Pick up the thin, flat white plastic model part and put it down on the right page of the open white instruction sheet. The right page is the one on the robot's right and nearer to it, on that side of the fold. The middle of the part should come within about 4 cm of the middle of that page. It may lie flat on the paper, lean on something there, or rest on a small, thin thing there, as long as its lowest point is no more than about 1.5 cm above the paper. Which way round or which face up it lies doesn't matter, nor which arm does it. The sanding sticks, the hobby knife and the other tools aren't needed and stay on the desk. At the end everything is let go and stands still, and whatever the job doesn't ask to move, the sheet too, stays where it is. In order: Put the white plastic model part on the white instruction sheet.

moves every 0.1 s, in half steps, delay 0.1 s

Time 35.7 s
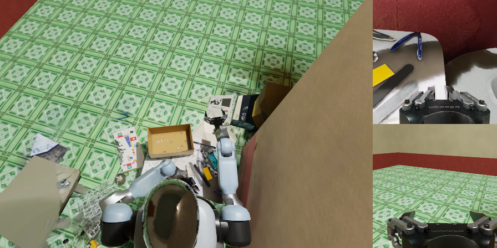C565 R542778407484526595599498517104e558779246 L522841281564566462461486409020e405772254

L504504500
L504506500
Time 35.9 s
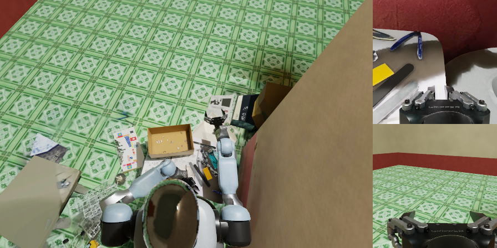C565 R542778407484526595599498517104e558779246 L522841281564566462461486409020e405772254

L504506498
L504506498
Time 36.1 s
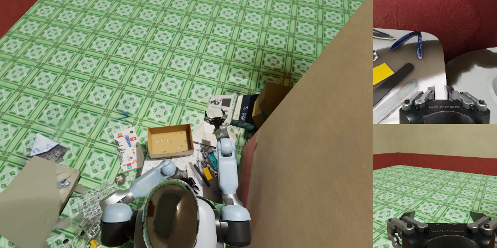C565 R542778407484526595599498517104e558779246 L522842281564566462460486409020e405772254

L500500500
hold
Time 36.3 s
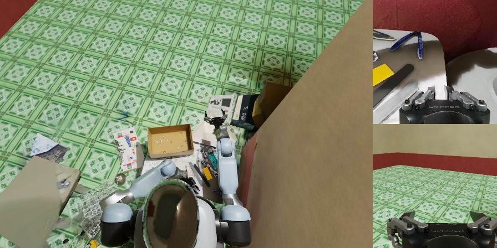C565 R542778407484526595599498517104e558779246 L522842281565566462460486409019e406772254

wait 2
L500504500
L500508500
L500506500500500500495
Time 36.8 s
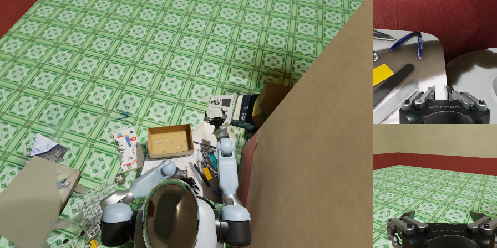C565 R542778407484526595599498517104e558779246 L522842281565566462460486409019e406772254

L500506500500500500495
L500506498500500500494
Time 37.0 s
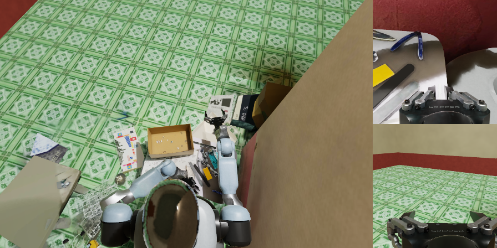C565 R542778407484526595599498517104e558779246 L522842282565566462460486409017e406772254

L498506498500500500494
L498504498500500502495
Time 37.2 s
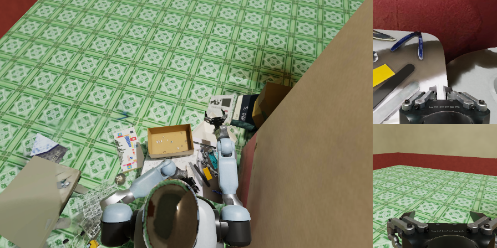C565 R542778407484526595599498517104e558779246 L522842282565566462460487409013e406772254

L500504498498500502495
L500504498500500500495
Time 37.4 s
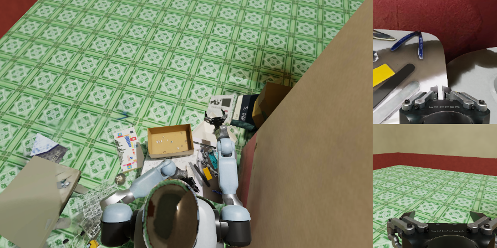C565 R542778407484526595599498517104e558779246 L522842282565566462460486409009e406772254

L500504498500500500495
L500502496500500500495
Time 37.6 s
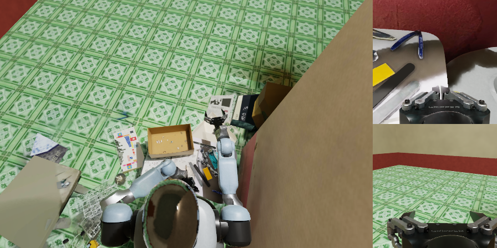C565 R542778407484526595599498517104e558779246 L522842282565566462460486409005e406772254

hold
hold
L500502498500500500507
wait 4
L500494498
L500486498
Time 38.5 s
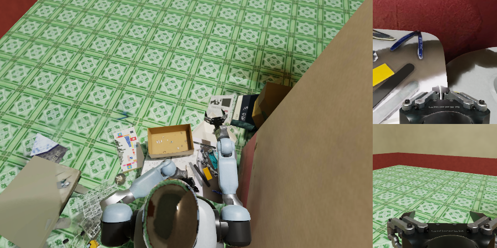C565 R542778407484526595599498517104e558779246 L522842281565566462460486409005e406772254

L500468500
L502452502
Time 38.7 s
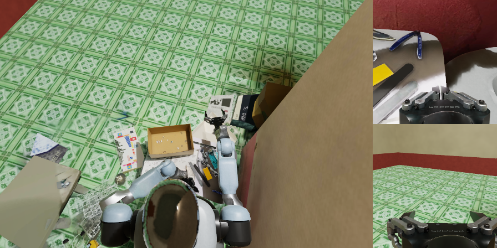C565 R542778407484526595599498517104e558779246 L522841281564566462460486409005e405772254

L505464506
L505482508
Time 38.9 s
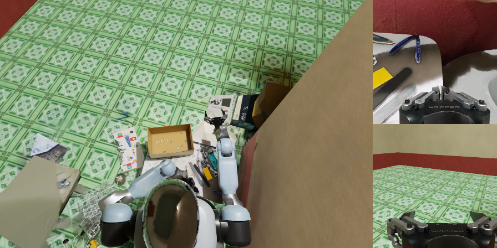C565 R542778407484526595599498517104e558779246 L522837281564566461460486409005e404772254

L502494504
L502494504
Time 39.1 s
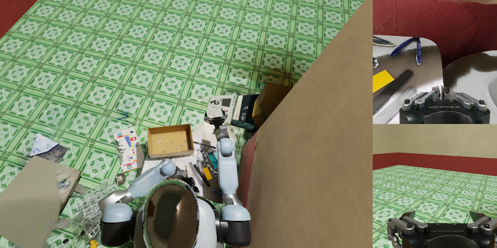C565 R542778407484526595599498517104e558779246 L522836281564566462460486409005e404771254

L502494504
L500496504
hold
